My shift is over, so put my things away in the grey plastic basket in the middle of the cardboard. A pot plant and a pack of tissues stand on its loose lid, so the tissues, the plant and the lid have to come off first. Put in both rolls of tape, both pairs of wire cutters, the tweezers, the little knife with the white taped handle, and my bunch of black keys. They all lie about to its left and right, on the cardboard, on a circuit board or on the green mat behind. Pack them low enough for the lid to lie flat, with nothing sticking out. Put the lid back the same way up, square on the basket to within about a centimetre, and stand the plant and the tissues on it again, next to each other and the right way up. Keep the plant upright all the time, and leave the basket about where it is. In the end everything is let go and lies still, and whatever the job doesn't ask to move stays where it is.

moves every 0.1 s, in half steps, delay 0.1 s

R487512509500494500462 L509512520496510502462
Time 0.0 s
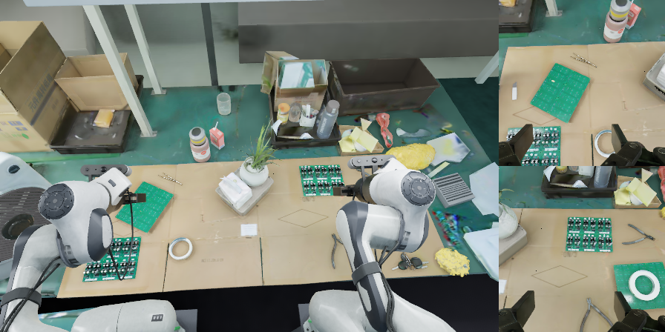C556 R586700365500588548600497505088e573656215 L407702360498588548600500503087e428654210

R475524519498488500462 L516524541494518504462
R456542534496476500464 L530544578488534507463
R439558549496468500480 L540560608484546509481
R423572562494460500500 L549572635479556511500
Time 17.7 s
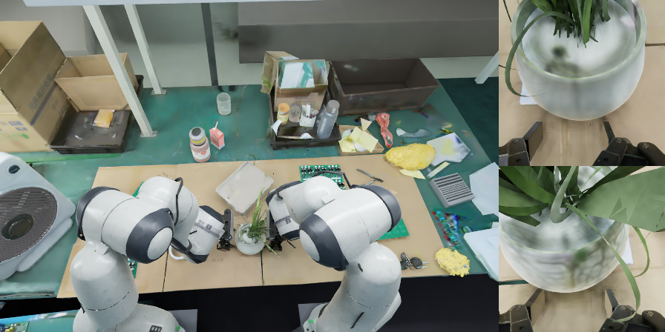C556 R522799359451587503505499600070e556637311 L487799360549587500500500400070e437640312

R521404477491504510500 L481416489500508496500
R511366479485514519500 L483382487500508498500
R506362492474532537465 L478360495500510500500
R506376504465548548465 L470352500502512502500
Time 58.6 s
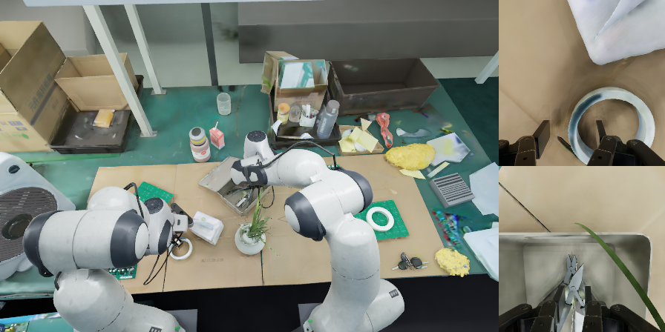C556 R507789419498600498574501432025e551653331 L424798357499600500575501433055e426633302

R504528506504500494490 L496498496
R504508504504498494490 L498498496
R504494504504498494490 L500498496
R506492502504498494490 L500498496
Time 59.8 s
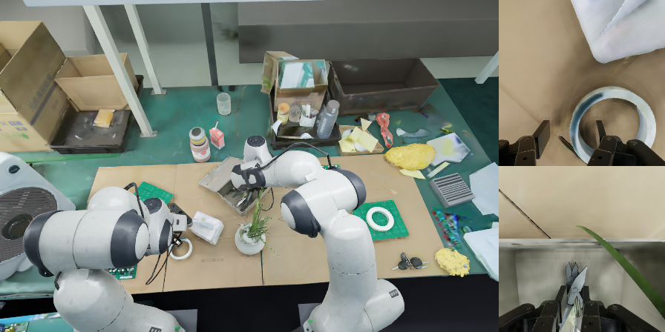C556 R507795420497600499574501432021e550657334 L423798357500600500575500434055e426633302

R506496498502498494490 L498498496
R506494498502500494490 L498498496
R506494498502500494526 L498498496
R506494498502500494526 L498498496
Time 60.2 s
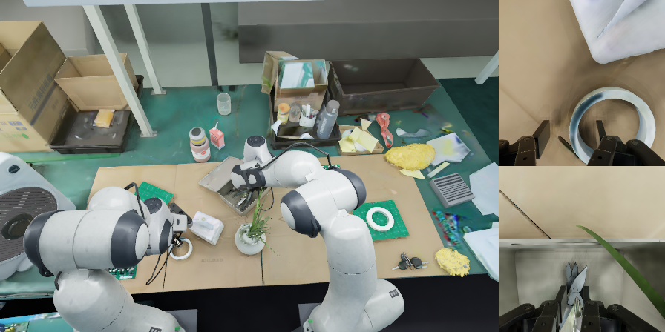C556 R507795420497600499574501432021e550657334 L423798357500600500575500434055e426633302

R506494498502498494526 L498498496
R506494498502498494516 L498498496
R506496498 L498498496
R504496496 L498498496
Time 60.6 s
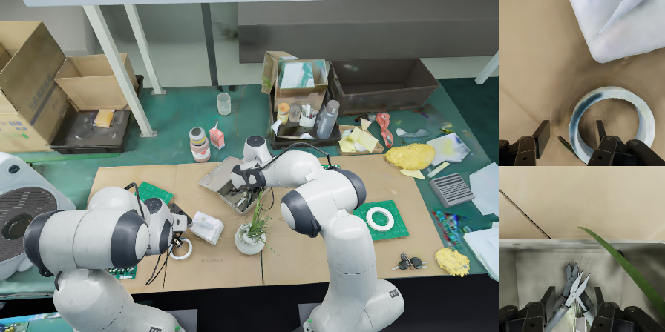C556 R507795420498600499574501433047e550657334 L423798356500600500575500434055e426633302

R504496496
R504496496
R504496496
R504496496
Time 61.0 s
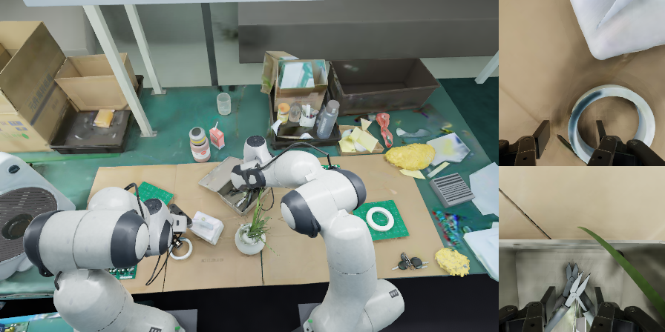C556 R507795420498600499574501433047e550657334 L423799356500600500575500434055e426633302

R504496496
R504496496
R504468496
R506442498
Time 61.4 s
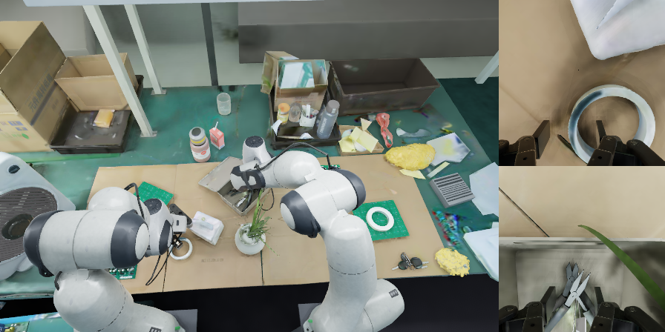C556 R507794420500600500574500433047e550656334 L423799356500600500575500434055e426633302

R510398495
R515364489500502498500
R546358468498506500530
R577366450498512500530
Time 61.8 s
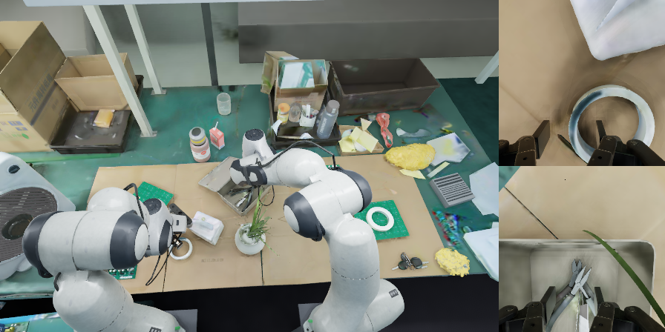C556 R508782422500600501574501433047e552651329 L423798356500600500575500434055e426633301

R620414422498516500528
R649458402498520502515
R666494389496522502500
R666510389498524504500
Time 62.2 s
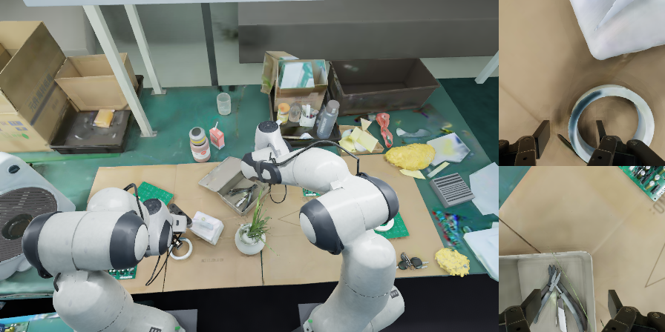C556 R524769415502600500568499427076e559640318 L423798356500600500575500434055e426633301

R662514390500524506500
R656512394502522506500
R654508396502520506500
R652506398504520506500
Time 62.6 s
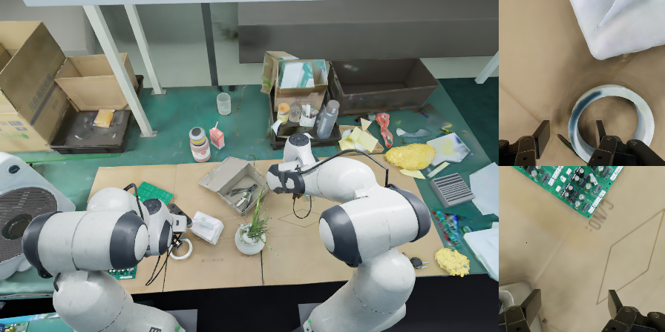C556 R550772401503600499557497418076e567634308 L423798356500600500575500434055e426633301

R651504400504520506500
R653504400504520506500
R653504402504520504500
R653504404504518504500
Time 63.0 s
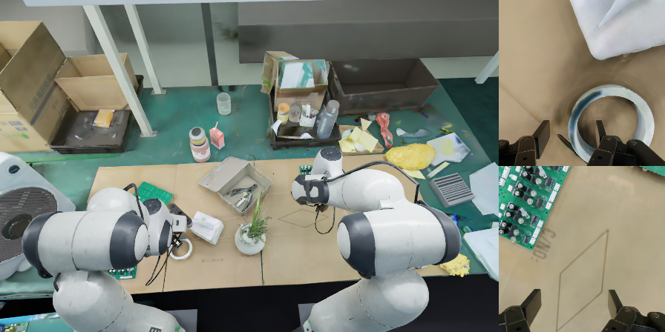C556 R574775388502600498546497411076e575630300 L423798356500600500575500434055e426633301

R653506406506518502500
R651506406506518502500
R651506408506518502500
R649506408506518502500
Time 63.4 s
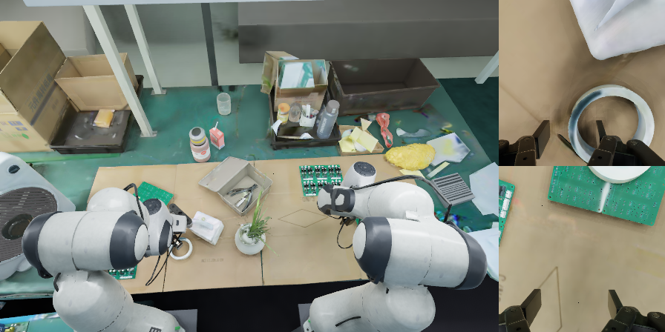C556 R599777375501600498535498406076e581629293 L423798356500600500575500434055e426633301

R649506412506518502500
R649506412506518502500
R649508414504518502500
R651510416504518500500
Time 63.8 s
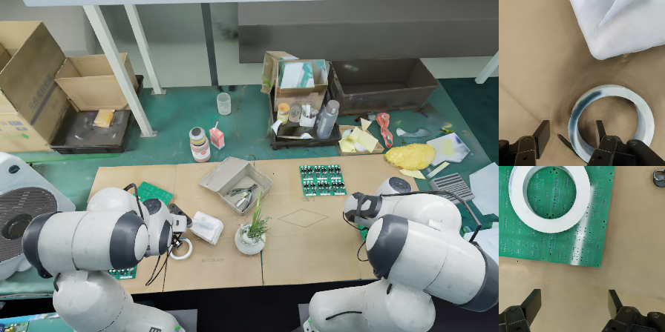C556 R624779362500600498524498403076e585629289 L423798356500600500575500434055e426633301

R652514418504520500500
R656518420502520500500
R660522424502520500500
R666526427500520500500
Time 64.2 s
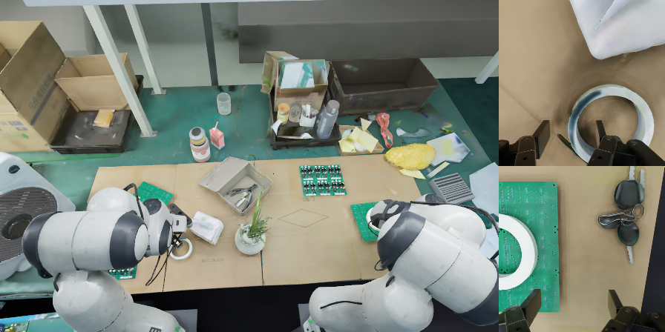C556 R646780348500600500512500401076e590629289 L423798356500600500575500434055e426633301

R664532428498520498500
R660536430498520498500
R619564450498514500500
R582588468498508502500
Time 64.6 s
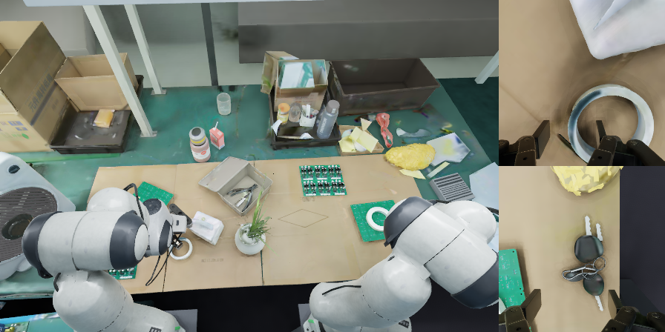C556 R669782336501600501500501400076e596632297 L423798356500600500575500434055e426633301

R543596488
R522596499
R512580505
R510562505
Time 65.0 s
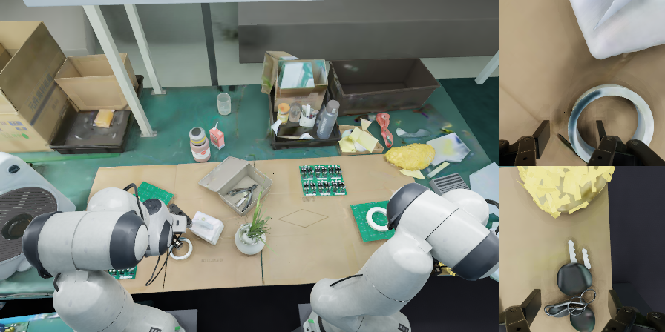C556 R675794333499600499498499400076e603639309 L423798356500600500575500434055e426633301

R512538503
R514520501
R512508501
R510502503
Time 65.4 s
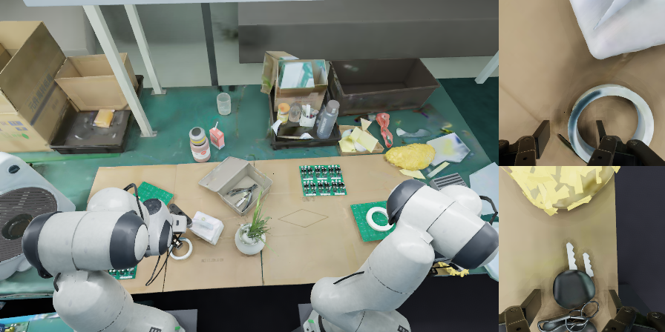C556 R676800333499600498498498400076e606643314 L423798356500600500575500434055e426633301

R508502502
R506504502
R506504502
R506504500
R506504500
R506504500
R506504500
R506504502
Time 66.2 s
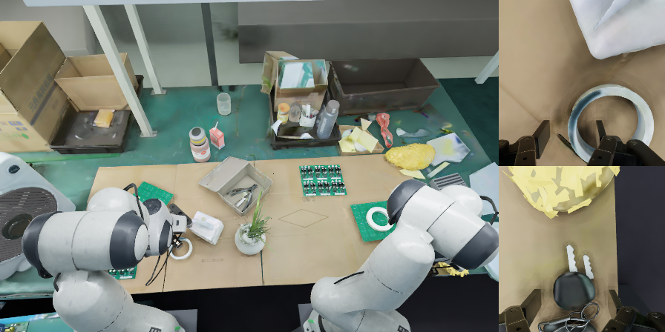C556 R676800333499600498498498400076e607643314 L423798356500600500575500434055e426633301

R506504500
R504504500
R502502500
R502502502
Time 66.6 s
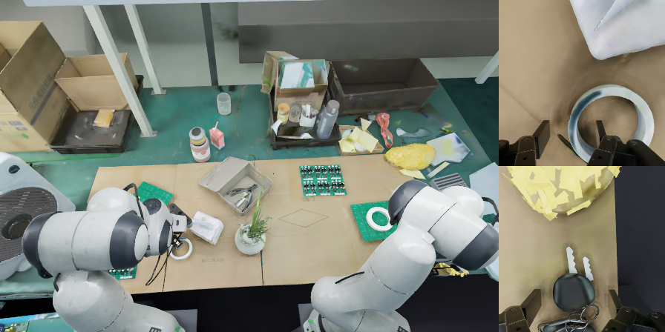C556 R677800333499600500498500400076e607643314 L423798356500600500575500434055e426633301

hold
hold
hold
hold
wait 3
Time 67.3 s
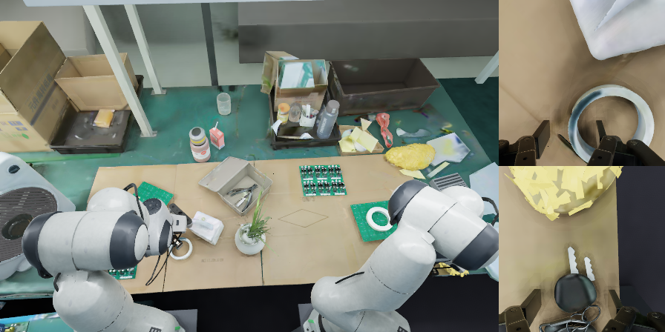C556 R677800334500600500498500400076e607643314 L423798356500600500575500434055e426633301

hold
R500502498500500500460
R500502500500500500460
R500502500500500500460
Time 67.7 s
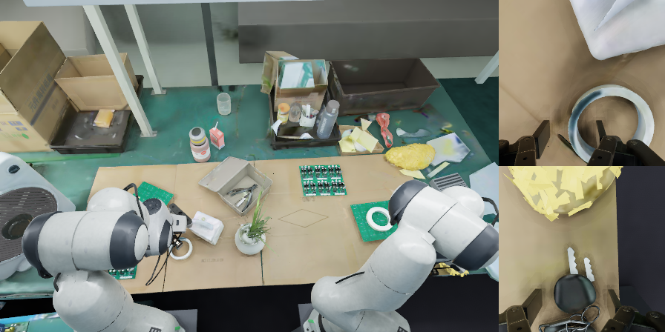C556 R677800334500600500498500400067e607643314 L423798356500600500575500434055e426633301

R500502500498500500460
R500502500498500500460
R500502500498500500460
R500502500498500500460
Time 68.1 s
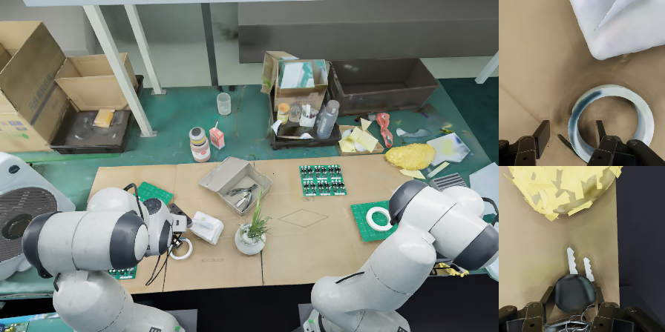C556 R677800334500600501498501400047e607643314 L423798356500600500575500434055e426633301

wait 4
R500476500
R500450500
R477416511500498500490
R449386523502496502490
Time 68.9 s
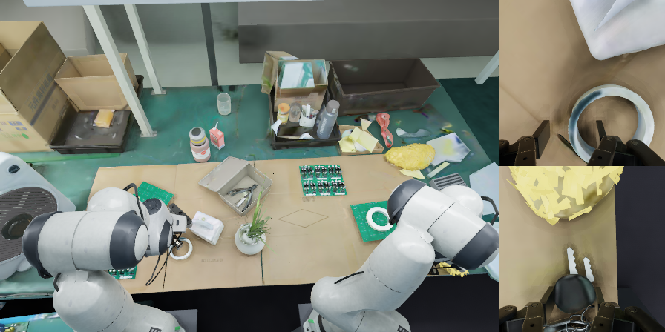C556 R678799333501600498499498400047e606642313 L423798356500600500575500434055e426633301

R393394547506490504490
R345414562508484506490
R310440568510480507490
R298458566508480506490
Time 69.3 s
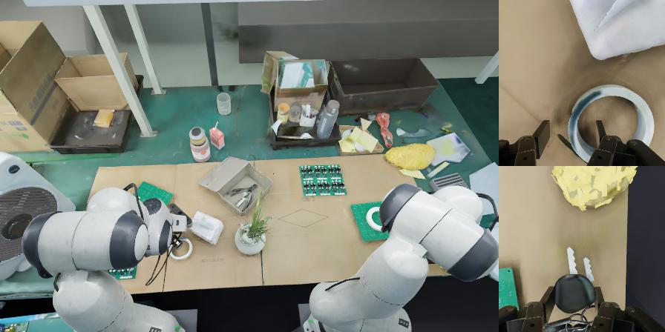C556 R669787341503600497505496400047e597636306 L423798356500600500575500434055e426633301

R304466564508480506490
R314466564508480504490
R320466567508478502490
R324466567508478502490
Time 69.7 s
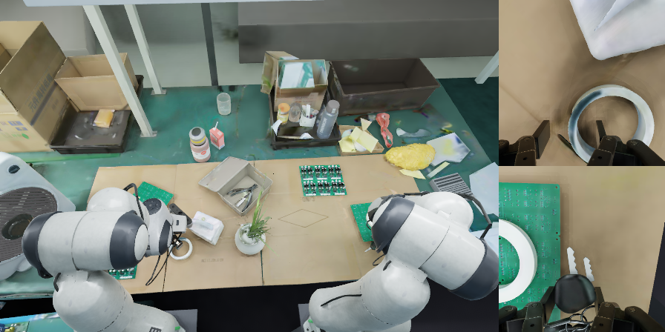C556 R642784353501600497516497401047e589631297 L423798356500600500575500434055e426633301

R326466567508478502490
R328466565506478502490
R333468561504478502490
R335468559504478502490
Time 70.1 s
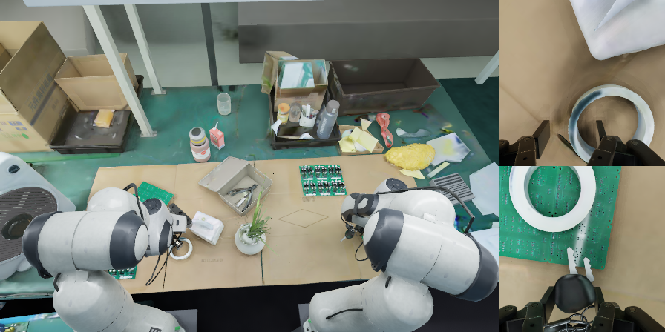C556 R617782366501600499528499404047e584629294 L423798356500600500575500434055e426633301

R337468558502478502490
R339466560502480502490
R338464564500480502490
R340464566500480504490
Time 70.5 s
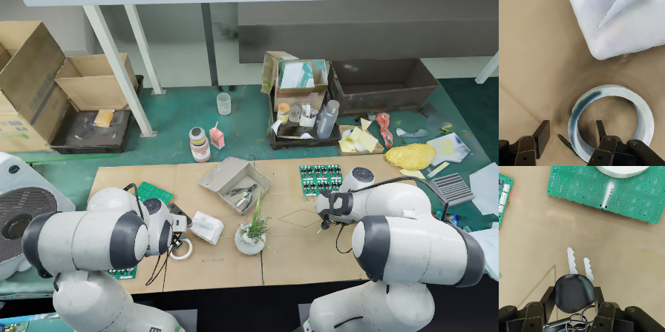C556 R592779377502600501540500408047e579629295 L423798356500600500575500434055e426633301

R342470568498482504490
R346476570496482502490
R346482572496482502490
R346486574496482502490
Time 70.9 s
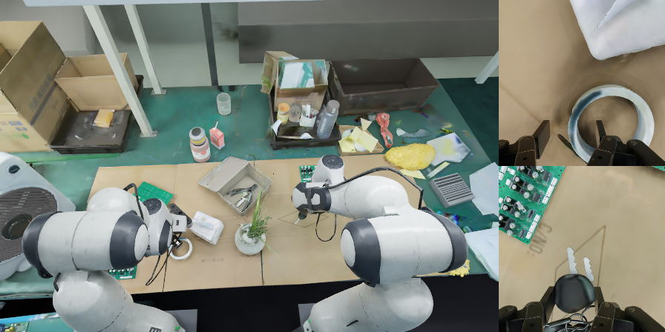C556 R568775387501600502551501414047e574630298 L423798356500600500575500434055e426633301

R346486576496482502490
R346484576496482502490
R346482578496482502490
R346482580496482502490
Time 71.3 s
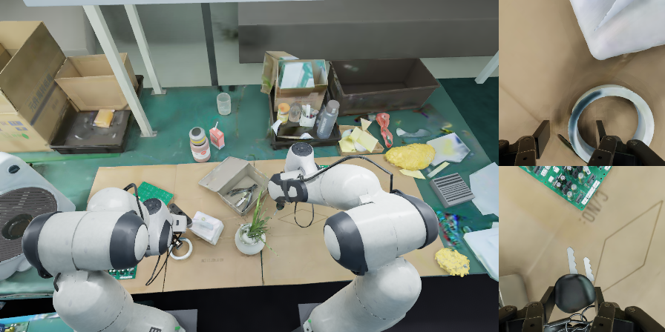C556 R544773399500600502561502421047e567633306 L423798356500600500575500434055e426633301

R346480580496482500490
R348480580496482500490
R360494577496482500490
R372506573496484498490
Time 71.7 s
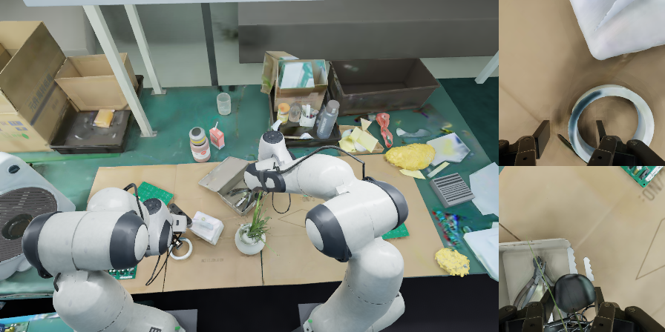C556 R519771410499600502569502428047e559639316 L423798356500600500575500434055e426633301

R413540556496490498490
R448570541496494496490
R483586525
R499588518
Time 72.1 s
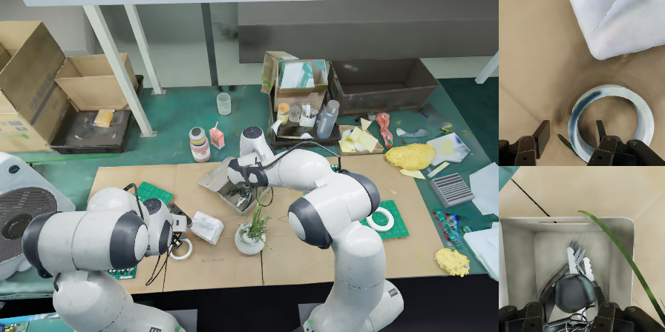C556 R504778416499600500574500432047e552648326 L423798356500600500575500434055e426633301

R503570516
R505550514
R505518514
R505494514
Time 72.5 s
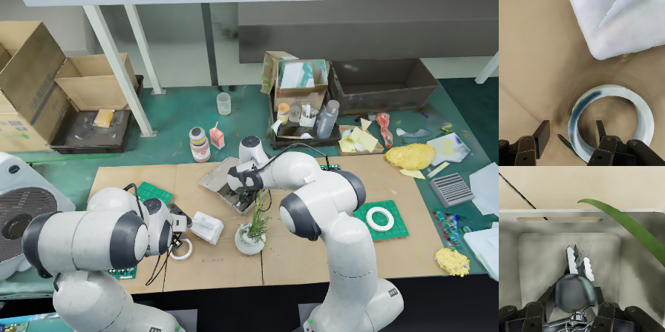C556 R504793417500600498574499432047e548655332 L423798356500600500575500434055e426633301

R505480512
R505482512
R508484508
R508486504
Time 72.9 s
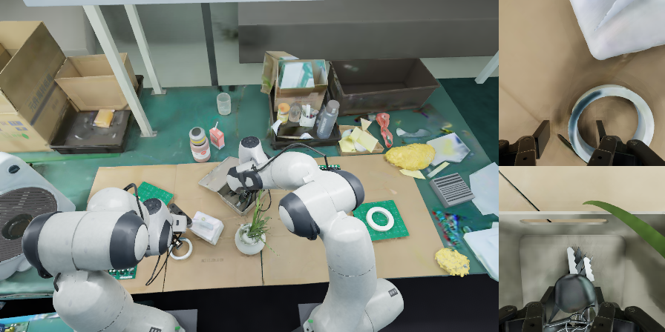C556 R503793418500600499574500433047e548656333 L423798356500600500575500434055e426633301

R510486505
R510486505
R510486505
R510486505
R510488505
R508488502
R506488500
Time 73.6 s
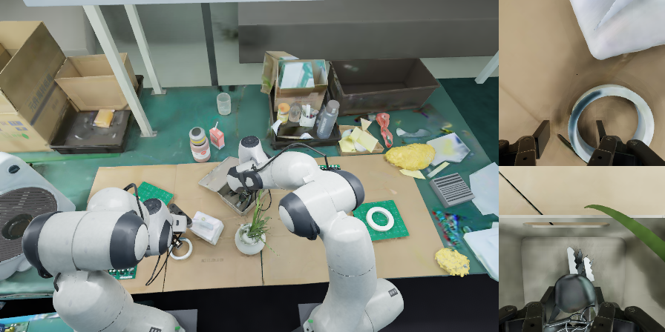C556 R504793419500600499574500433047e548656333 L423798356500600500575500434055e426633301

R506490498
R506490496
R506490496
R506490496
R506490496
R506490496
R506490496
R504492496
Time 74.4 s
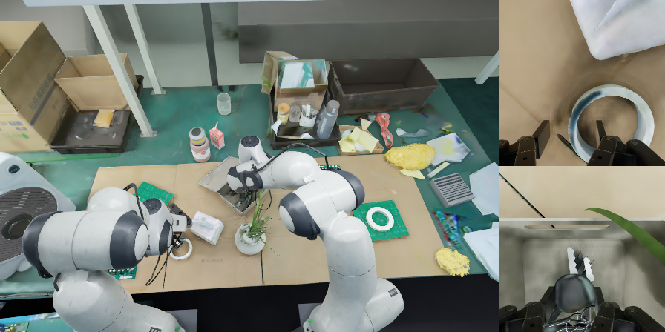C556 R504792419500600500574500433047e548655333 L423798356500600500575500434055e426633301

R504494494
R504498492
R503500490
R503500490
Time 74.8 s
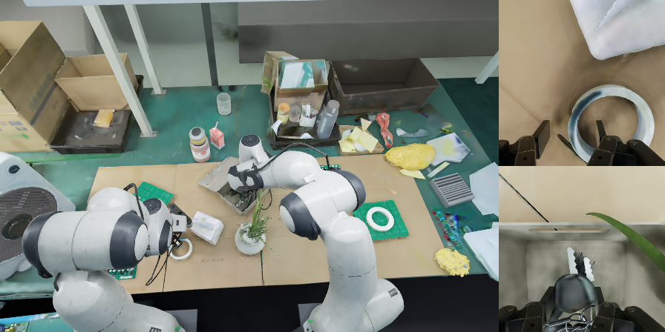C556 R504791420500600501574500432047e549655332 L423798356500600500575500434055e426633301

R503500488
R503500488498500500514
R503500488498500500513
R503500488498500500513
R503502488498500500507
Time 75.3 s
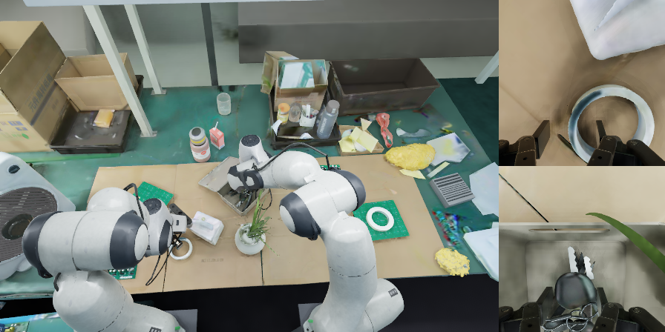C556 R504791420500600501574500432057e549655332 L423798356500600500575500434055e426633301

R503502488
R503502490
R502502492
R502502492
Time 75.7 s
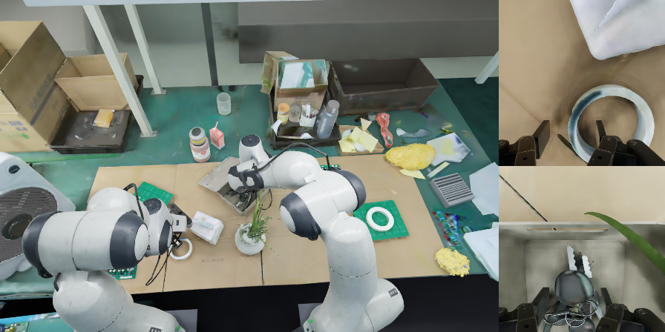C556 R504791419500600500574500432060e549654332 L423798356500600500575500434055e426633301

R500502492
R500502492
R500502492
R500476492
R500450492
R511410489
R519380487500498500500
R561386475500492500500
R602404463500486500500
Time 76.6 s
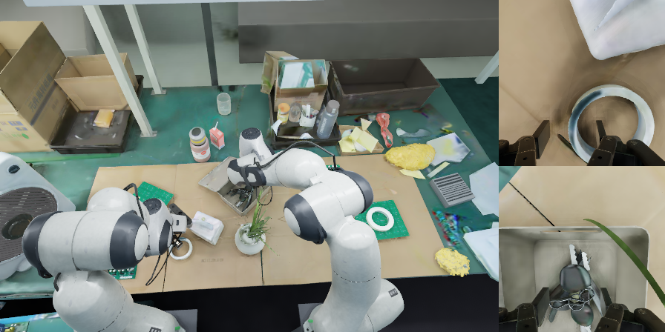C556 R506779420500600501574500432060e552649327 L423798356500600500575500434055e426633301

R643448451498478500500
R667484447498476500500
R673508443498474502500
R669516447500474502500
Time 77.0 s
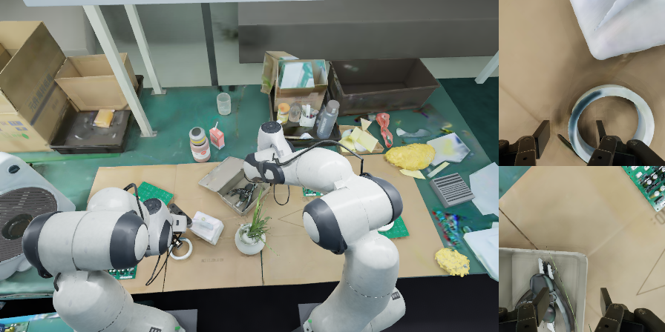C556 R526769415502600500579498439060e561640318 L423798356500600500575500434055e426633301

R661516448502474504500
R657512452502474504500
R655508454504474504500
R655504456504474506500
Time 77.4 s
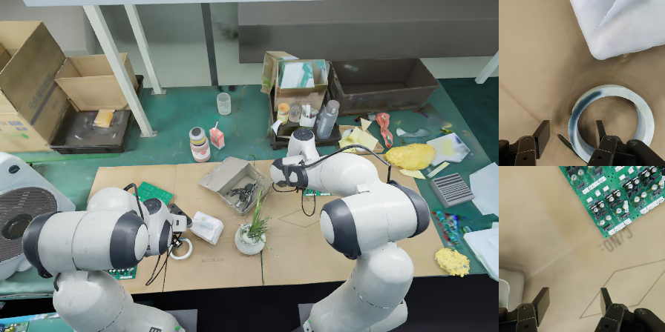C556 R554772407502600498586497449060e569636313 L423798356500600500575500434055e426633301

R655504456504474506500
R654504458504476506500
R652504460506476506500
R652506462506476506500
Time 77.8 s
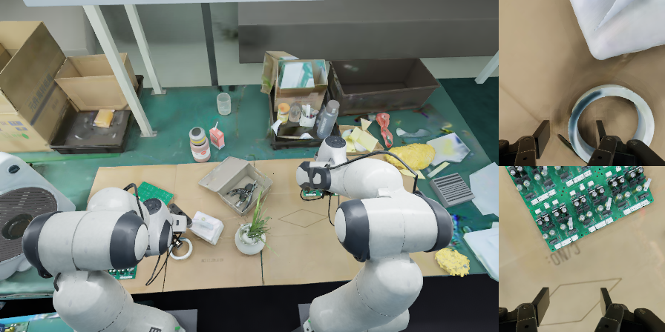C556 R580774400502600498592497460060e575633308 L423798356500600500575500434055e426633301

R652506464506476506500
R652506466506476506500
R652506468506476504500
R652508470506476504500
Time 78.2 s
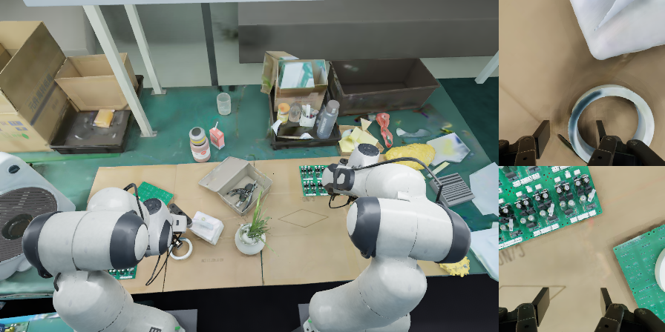C556 R606775392502600498596498471060e581632306 L423798356500600500575500434055e426633301

R654510472506476504500
R658514474506478504500
R661518478504478504500
R667520485504476502500
